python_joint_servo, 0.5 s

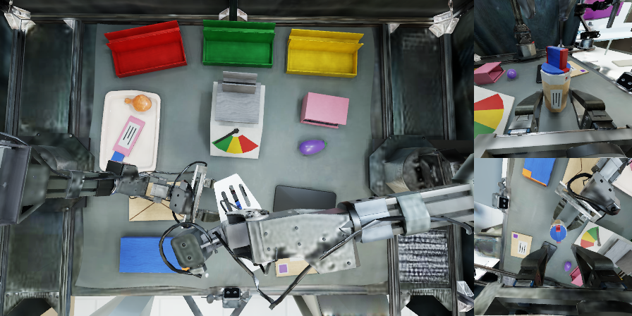R joints 11 16 -15 0 82 -12, -78 -16 191, -2 10 -99, 92 39 2, 41. L joints -6 25 51 8 -67 -1, -79 -1 62, -24 -96 -16, -97 25 -2, 52. Camera -10 -1 705, 7 -2 -100, 0 -100 2
right.servo_j([0.184, 0.283, -0.260, -0.007, 1.433, -0.202])
right.gripper.move(0.041)
left.servo_j([-0.102, 0.439, 0.882, 0.133, -1.165, -0.014])
left.gripper.move(0.052)

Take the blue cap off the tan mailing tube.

right.servo_j([0.200, 0.398, -0.429, -0.013, 1.570, -0.218])
left.servo_j([-0.115, 0.478, 0.866, 0.127, -1.208, -0.010])
left.gripper.move(0.040)
